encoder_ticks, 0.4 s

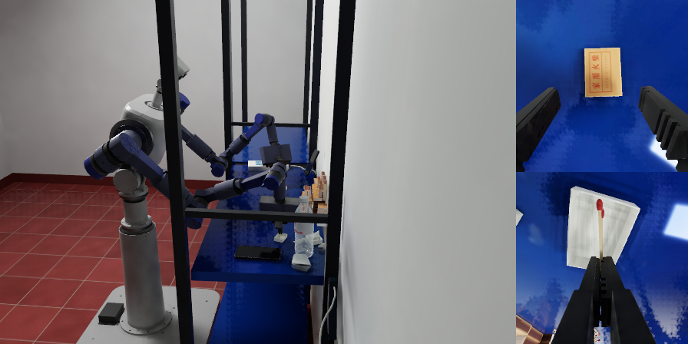R joints -32 111 111 -89 -16 119 80, 567 -219 30, 2 26 -97, -100 8 0, 0. L joints 22 84 -77 -92 -42 111 33, 533 314 55, 22 -46 -86, -90 -43 0, 55. Camera 641 -1775 836, -10 93 -34, 99 10 0
1687,3315,3316,1032,1863,3396,2959,0,2295,3002,1177,999,1569,3308,2418,55

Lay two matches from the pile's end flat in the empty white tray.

1687,3315,3316,1032,1863,3396,2959,15,2295,3002,1177,999,1569,3308,2418,54
